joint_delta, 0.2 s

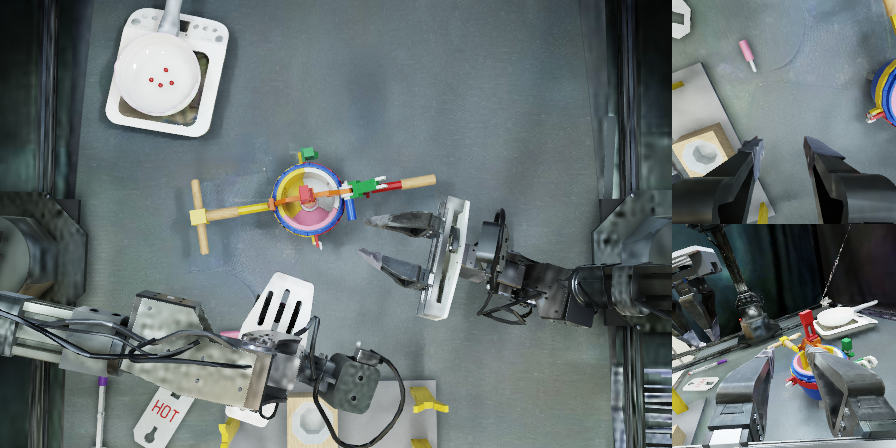R joints 7 16 57 24 -85 7, 28 -36 151, 28 95 15, 94 -24 -24, 30. L joints -12 10 -3 1 83 5, -80 81 172, 2 2 -100, 94 -33 1, 29. Camera 0 7 849, 7 0 -100, 0 -100 0

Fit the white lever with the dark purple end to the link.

R439485571284465430499 L376477574517508519501
